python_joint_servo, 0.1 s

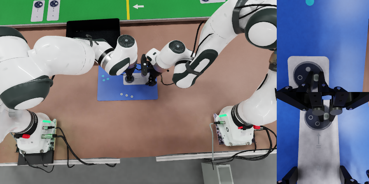R joints 23 29 25 -143 -30 183 -15, 256 -76 9, 0 33 -94, 100 1 0, 73. L joints -85 31 22 -121 -21 149 -138, 271 27 19, -1 1 -100, 100 0 -1, 12. Camera -158 -8 1029, 31 -1 -95, -4 -100 0
right.servo_j([0.396, 0.500, 0.440, -2.496, -0.530, 3.197, -0.268])
right.gripper.move(0.073)
left.servo_j([-1.491, 0.543, 0.384, -2.116, -0.358, 2.603, -2.405])
left.gripper.move(0.012)

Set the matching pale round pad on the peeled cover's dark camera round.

right.servo_j([0.395, 0.499, 0.440, -2.496, -0.532, 3.197, -0.267])
right.gripper.move(0.060)
left.servo_j([-1.491, 0.537, 0.382, -2.127, -0.363, 2.616, -2.401])
left.gripper.move(0.027)
